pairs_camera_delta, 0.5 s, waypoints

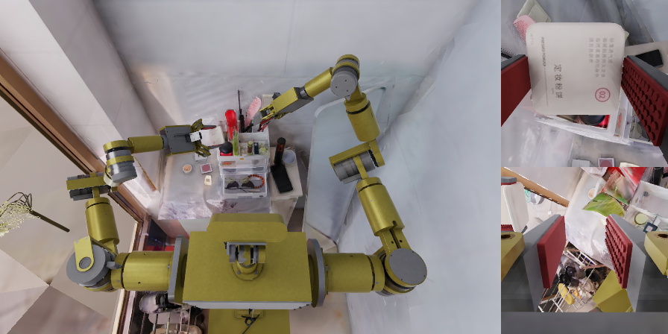R 34 -164 974, -65 30 70, 69 -16 71, 30. L -127 -109 991, 69 -16 71, 24 97 -2, 63. Camera 1242, 0 -50 -87

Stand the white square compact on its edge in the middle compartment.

R: position x=+0 y=+2 z=+0 rotation rx=-0.1 ry=+0.0 rz=+0.2 grip=+2 | L: position x=+96 y=-37 z=+19 rotation rx=+5.4 ry=+5.3 rz=+3.9 grip=-6
